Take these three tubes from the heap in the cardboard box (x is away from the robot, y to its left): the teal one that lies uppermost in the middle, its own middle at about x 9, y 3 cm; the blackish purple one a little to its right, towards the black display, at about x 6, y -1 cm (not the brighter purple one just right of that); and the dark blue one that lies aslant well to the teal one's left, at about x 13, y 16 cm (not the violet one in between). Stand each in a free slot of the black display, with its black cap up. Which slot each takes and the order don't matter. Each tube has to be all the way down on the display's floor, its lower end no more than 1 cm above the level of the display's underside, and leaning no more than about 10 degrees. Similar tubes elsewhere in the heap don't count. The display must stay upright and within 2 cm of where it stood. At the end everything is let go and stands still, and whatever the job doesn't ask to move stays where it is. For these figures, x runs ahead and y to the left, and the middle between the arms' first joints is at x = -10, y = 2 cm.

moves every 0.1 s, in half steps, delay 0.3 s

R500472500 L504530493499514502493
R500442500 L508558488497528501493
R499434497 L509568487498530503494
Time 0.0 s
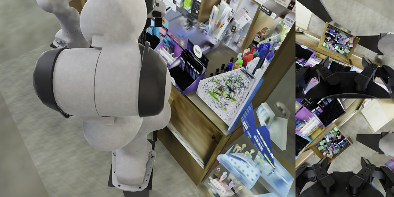C555 R493664424501600497491497400085e480577308 L468663469497600499413498549085e367577527

R501420496 L508590484497536505493
R500412493 L510600482498540506494
R498426492 L510590485498536506493
R498422492 L510594485498538506493
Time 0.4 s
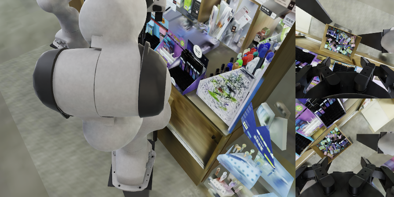C555 R493659425501600498491498400085e480577308 L470666468499600498418500557078e368576527

R500418490 L511596483498540506493
R500430490 L512584486498536506493
R498422492 L510590485498538506493
R498418492 L511596483498540506493
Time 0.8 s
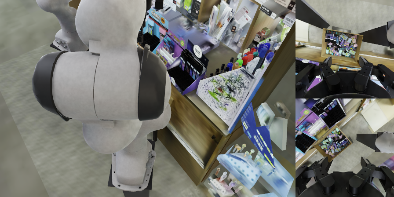C555 R493646425501600498490498400085e480578307 L471680465497600496431501573068e377573524

R498430492 L510586485499536504494
R499452494 L508592484498538506493
R499478494 L510598482498540506494
R499496494 L508586484498534506494
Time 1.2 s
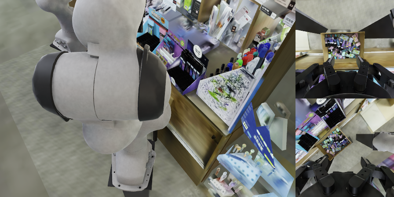C555 R493634425501600498490498400085e480578307 L473691463495600496447501585058e387571520

R499504494 L508594484498536506493
R499504494 L510598482497538505493
R499504494 L511586483497534505493
R499504497 L512592489498536506493
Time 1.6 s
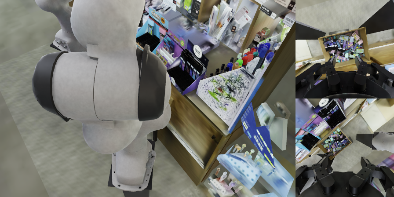C555 R493629425501600499490499400085e480578307 L475701461494600496462502593051e397569514

L514598493498538506493
L516588494499534504494
L515596503501528503500
L513600509503522502500
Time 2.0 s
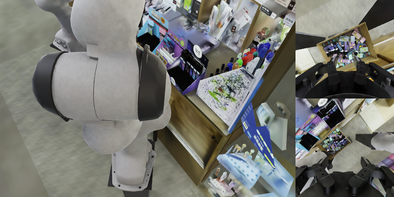C555 R493630424501600498490498400085e480578307 L475714459492600495482504598041e408570505

L509596511502518501500
L505600518504512501500
L504604522504508501500
L504606529
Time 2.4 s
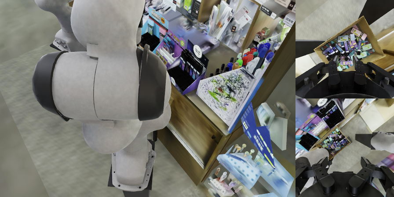C555 R493630424501600497490498400085e480577307 L476726460490599495497505600038e418574495

L503608538503502499500
L503608543
L500610546504500498500
L501586534
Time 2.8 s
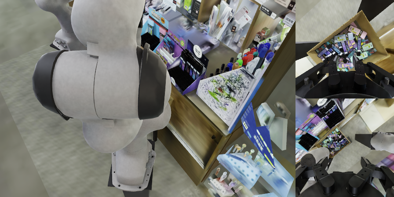C555 R493630424501600497491497400085e480577307 L476738463491600496501504600038e428579487

L500586532
L499588531
L500596536501500498500
L499584531
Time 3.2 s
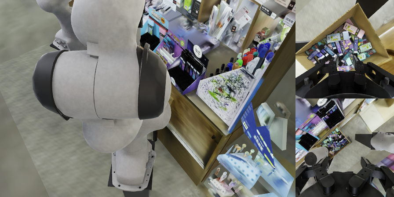C555 R493630424501600497491497400085e480577307 L475751469493600498501502600038e441588483

L496590534
L496594534
L496598534501500498500
L498586528
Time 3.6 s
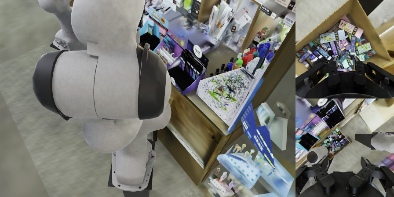C555 R493630424501600497491497400085e480577307 L475761474494600499501502600038e452596485

L495582525
L497572519
L499564516
L500556514
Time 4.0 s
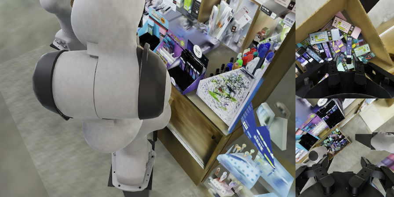C555 R493630424501600497491497400085e480577307 L474772480496600500500500600038e462607488

L499548512
L498542511498502499500
L499538509
L497536508
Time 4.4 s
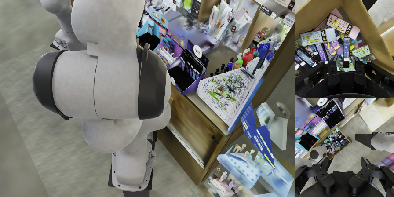C555 R493630424501600497491497400085e480577307 L474778482495600500500500600038e467614490

L497536508
L497536508e518538505
L498532506e515534503
L497526508
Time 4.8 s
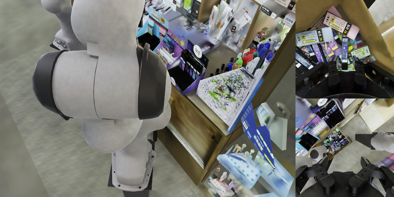C555 R493630424501600497491497400085e480577307 L474782484496600500500500600038e469618492

L497520508
L498518503
L499516502
L499516502
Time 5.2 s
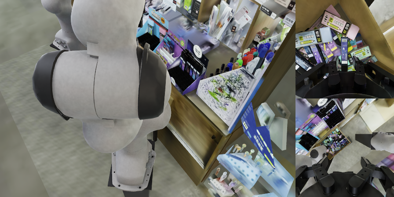C555 R493630424501600497491497400085e480577307 L474784484496600499502501600038e471620493

L498516503
L498512503
L499508502
hold
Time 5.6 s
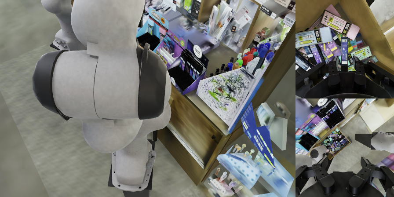C555 R493630424501600497491497400085e480577307 L474785484496600499501501600038e471621493

hold
L503496499
L501496498
L500496500
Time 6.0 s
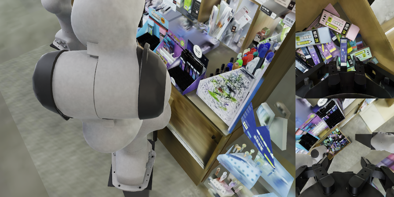C555 R493630424501600497491497400085e480577307 L473787485496600499501501600038e472623493

L500496500
L500496500
L500496500
L500496500
L500496500
L500496500
L499496502
L500496500
L500496500
L500496500
L500496500
L500496500
L498508499
L497520498
L495530497
L493538496
L493544496
L495542497
L498542496
L499542497
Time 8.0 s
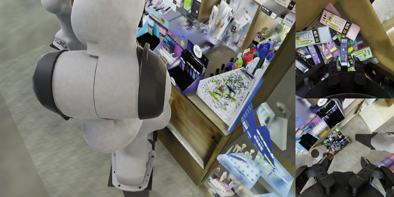C555 R493630424501600497491497400085e480577307 L473787484496600499501501600038e472624492

L499544497
L499544497
L499540497e509544487
L499534497e508538488
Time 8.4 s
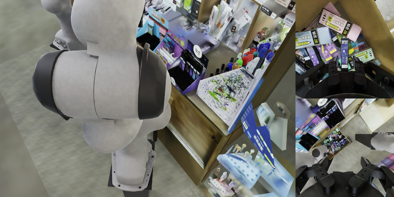C555 R493630424501600497491497400085e480577307 L473790484495600499501501600038e472626492

L500528500
L500524500
L499524497
L498522499
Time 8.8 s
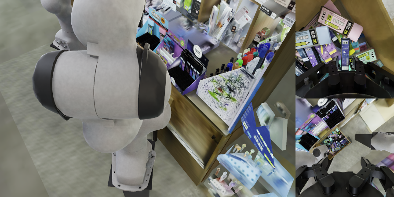C555 R493630424501600497491497400085e480577307 L473792484495600499501501600038e473629491

L498522499
L498518499
L500510500
hold
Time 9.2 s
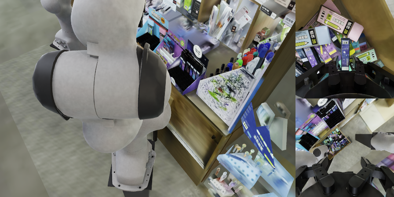C555 R493630424501600497491497400085e480577307 L473793484496600499501501600038e473630490

hold
L503494499
L503494499
L503494499501500498462
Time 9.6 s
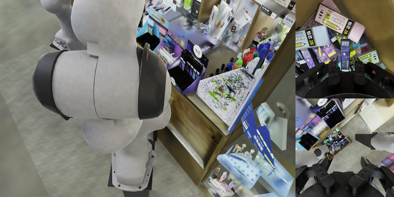C555 R493630424501600497491497400085e480577307 L472796484496600499501501600038e474633490

L503496499501500498462
L503496499501500498463
L502498516504498501478
L502498516503498499478
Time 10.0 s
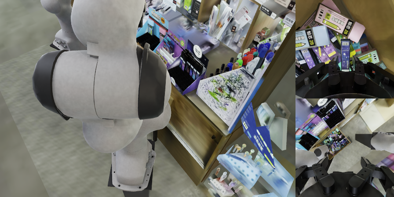C555 R493630424501600497491497400085e480577307 L472796483496600499501501600029e474633490

L502498516502498501478
L502498516
L502498516
L502498516
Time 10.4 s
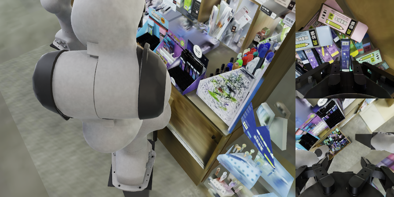C555 R493630424501600497491497400085e480577307 L472796482497600499502501600021e473631489

L502498516
L502498516
L502498516
L501452513
L499404509
L503362495
L503328481503498499490
L495352482
L499354463504498501490
L503360449503496499490
L515358435504494498490
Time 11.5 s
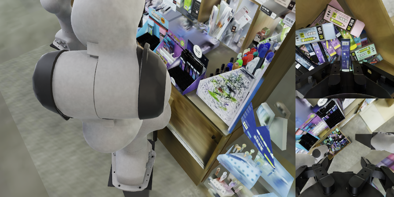C555 R493630424501600497491497400085e480577307 L476784480499600499501501600021e469621488

L523354426503494495490
L525350423504494493490
L525350420503492492490
L524356425502492494490
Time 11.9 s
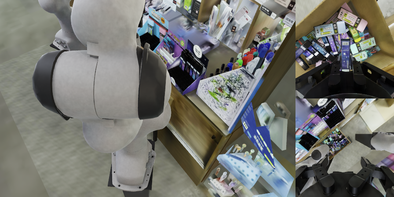C555 R493630424501600497491497400085e480577307 L481767471502600500500500600021e456603482

L525366427499490494490e374420504
L528382437498490492490e399438514
L533398447499488487490
L536414461503482478490
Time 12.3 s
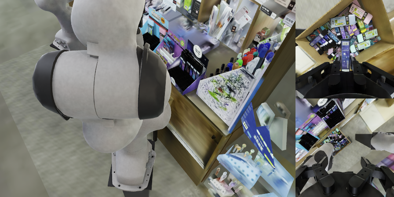C555 R493630424501600497491497400085e480577307 L489747458508600503498498600021e436590473

L535428466506478470490
L536442471506476466490
L540454474507476461490
L550468483509476458490
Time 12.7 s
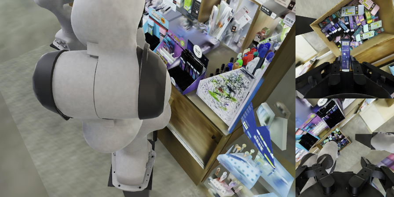C555 R493630424501600497491497400085e480577307 L499731448520598504491498600021e422584471

L559474491512476453490
L565476496515474452490
L569476498516472451490
L570474499515470450490
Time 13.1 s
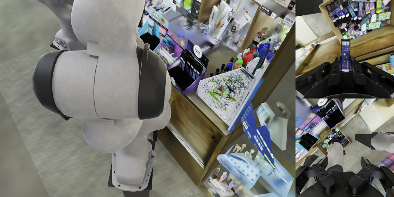C555 R493630424501600497491497400085e480577307 L505721441539592507479501598021e409586463

L572472500515470450490
L573472503515470450490
L572472508515468450490
L573470510515466450490
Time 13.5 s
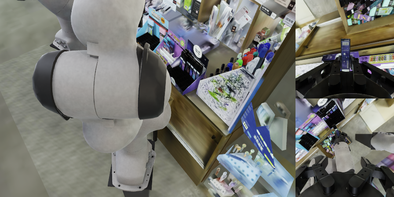C555 R493630424501600497491497400085e480577307 L515715436559580516469504595021e395599448

L574468512515466450490
L576468513515466450490
L575468514513466448490
L574474519512466450490
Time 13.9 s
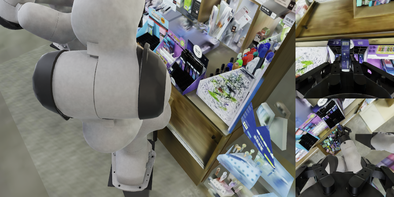C555 R493630424501600497491497400085e480577307 L523710431572565525460509591021e384617437

L570482525510468453490e515660486
L555492532507474464490e523616491
L546510546505478475490
L538520557501480484490
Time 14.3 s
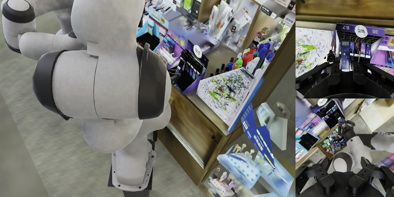C555 R493630424501600497491497400085e480577307 L533704427582544537452516586021e377642431

L534524564500482490490
L531522565497482493490e536506493
L527524564497484493490e536494493
L525526560495484497490
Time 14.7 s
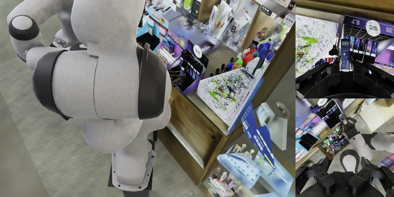C555 R493630424501600497491497400085e480577307 L539703425586527543451524584021e379658430

L521530558496484499490
L520532557496486499490
L516526554497486501490
L515522553499488502490e526488493
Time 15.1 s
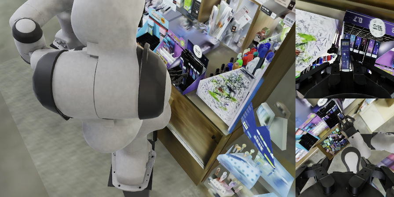C555 R493630424501600497491497400085e480577307 L542704427587522544451528582021e381660430

L514518551501488503490e525486495
L512518549498488503490
L512518549498488506490
L510518550498488506490
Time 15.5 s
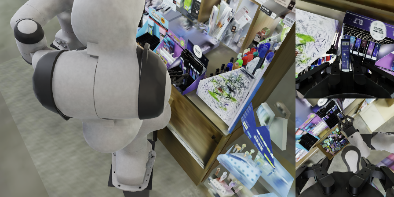C555 R493630424501600497491497400085e480577307 L543705428587521545451530582021e382661430

L507516546498488506490
L502512533497490505490
L496506517497494505490
L492502502
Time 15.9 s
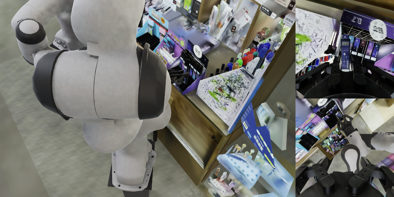C555 R493630424501600497491497400085e480577307 L544707431586521547449529581021e384661430

L489500495
L491498496
L494498498
L494498501
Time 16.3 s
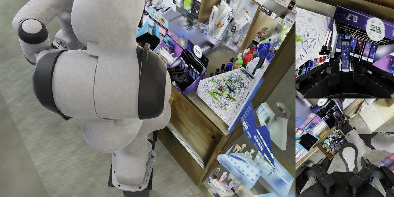C555 R493630424501600497491497400085e480577307 L545708434584523549446530579021e386660429

hold
L498498503
L499498504
L499496504
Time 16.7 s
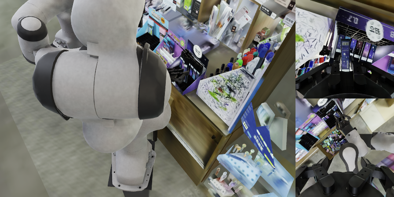C555 R493630424501600497491497400085e480577307 L544708434583525549445531578021e385658429

L501496503
L501496503
hold
hold
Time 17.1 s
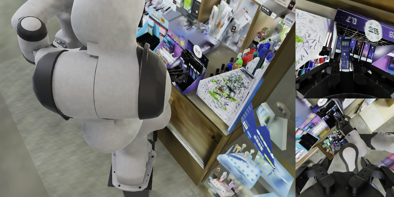C555 R493630424501600497491497400085e480577307 L544708434583525549445529578021e385658429

L503496499
L503498499
L504498498
L504506498496504502490
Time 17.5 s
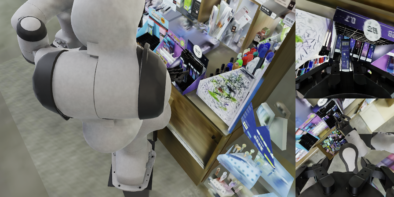C555 R493630424501600497491497400085e480577307 L544708434583525550445529578021e385658429

L504514498494506506490
L503518499490506508490
L502524501490504508490
L501530503489502509490e521460495
L500528500489500509490e522456496
L501528498489500509490
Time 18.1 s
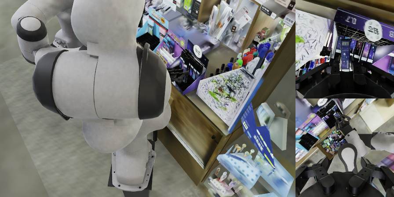C555 R493630424501600497491497400085e480577307 L544708434585525547447529580021e385658429

L501526498487498508490
L501522498488498507490
L501518498488498507490
L502516497489498505490
